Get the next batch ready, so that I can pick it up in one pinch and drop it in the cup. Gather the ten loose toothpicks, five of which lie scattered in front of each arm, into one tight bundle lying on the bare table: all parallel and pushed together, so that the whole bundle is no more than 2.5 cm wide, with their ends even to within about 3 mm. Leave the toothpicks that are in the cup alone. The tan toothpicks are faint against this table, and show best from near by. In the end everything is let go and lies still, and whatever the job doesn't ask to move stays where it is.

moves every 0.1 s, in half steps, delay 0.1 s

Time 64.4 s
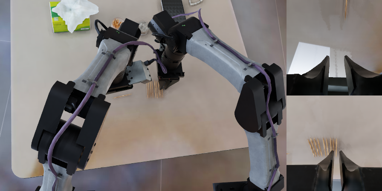C567 R555715340501600500600499507007 L503705327498600499529500404028

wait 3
R500480498
R500458498
R502446500508494500500
R504438504518486503500
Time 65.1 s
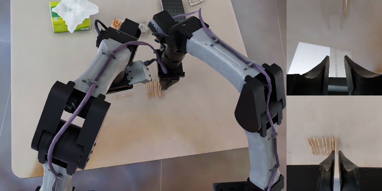C567 R555712340501600500600499507007 L503705327498600499529500404028

R516442505528476504500
R528454504534466504500
R537480510540460504500
R539496522546456509500
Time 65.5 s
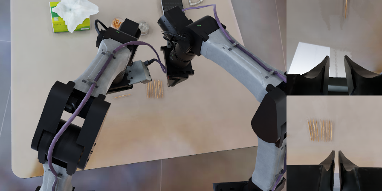C567 R560703337497599511598501519007 L503705327498600499529500404028

R542502533549456511500 L502498500
R540500542551456515500 L502498500
R541496552553458519500 L510496501
R541492556555458523500 L518498503
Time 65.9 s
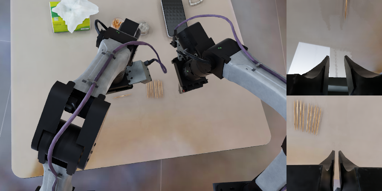C567 R570704335489596527593500538007 L503705327498600499529500404028

R535490552553456525500 L532498504
R529488550550454529500 L546496505
R523484549550452531500 L554496509
R523484545548450533500 L554500509
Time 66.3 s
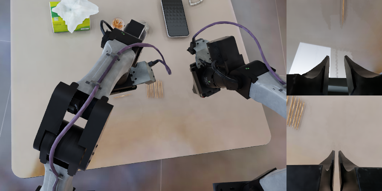C567 R580705336474588540585501553007 L508704327499600502528502404028

R522480543548448535500 L550506505494496502500
R522478539548448537500 L550506501492496504500
R518474537548448537500 L548506499494496504500
R512470533544450537500 L544504497494496504500
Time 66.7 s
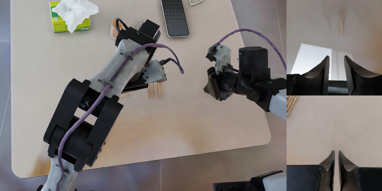C567 R590705338455576546575504566007 L516704329499600502528502404028

R502468530540454530500 L534504494494496504500
R495466524536456528500 L526512498494494504500
R489470517533460526500 L518520497494496504500
R491474514529464526500 L516524497494496504500
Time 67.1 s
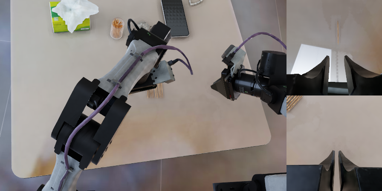C567 R593702340438563547563504578007 L520705328499600501529502404028

R491480512525468523500 L516524499494498502500
R489484509521472521500 L516526501
R488488507517474519500 L516528503
R490492507515476519500 L516530505
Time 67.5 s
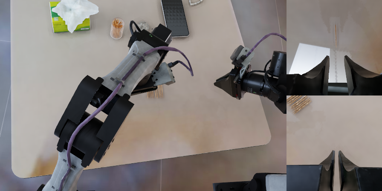C567 R593699341429554545554502584007 L520707328497600499529500404028

R490496507511482515500 L516526505
R491498510507486510500 L514524505
R489500509508490508500 L512520503
R491502510506492506500 L512520503
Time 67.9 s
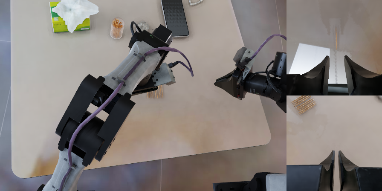C567 R593698340425550543550501587007 L521708328498600500529500404028

R493502512504494506500 L510520501
R493502512504494506500 L510520501
R495502512504494506500 L510516501
R497496512506496504500 L508508502
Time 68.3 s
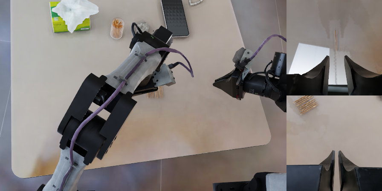C567 R592699340423549540548503588007 L522710328497600498529499404028

R499492512508498502500 L504502502
R499490510506500500500 L504498504
R502494506 L502498504
R502496504 L502498502
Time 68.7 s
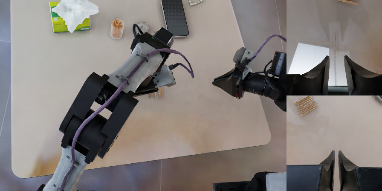C567 R592699341422547541547501588007 L522711328497600498530499404028

L502498502
L502498502
L502498502
hold
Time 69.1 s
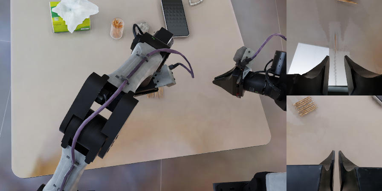C567 R592698342422547541547501588007 L522711328497600499530499404028

L502498502
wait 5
L506504502
L512508503
L512516503
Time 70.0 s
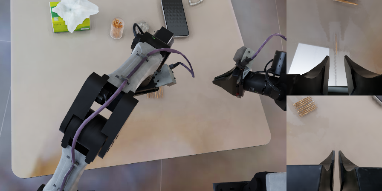C567 R592698342422547541547501588007 L522711329497600499530500404028

L510520499
L506516498
L504516498
L500520496
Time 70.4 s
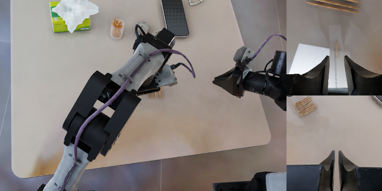C567 R592698342422547541547501588007 L524712330498600500529500404028

L500524494
L499526490
L497522488
L495518484
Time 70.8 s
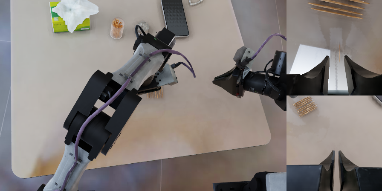C567 R592698342422547541547501588007 L525714331499600501529502404028

L493518482
L491516481494500504500
L491516479494500504500
L493514484
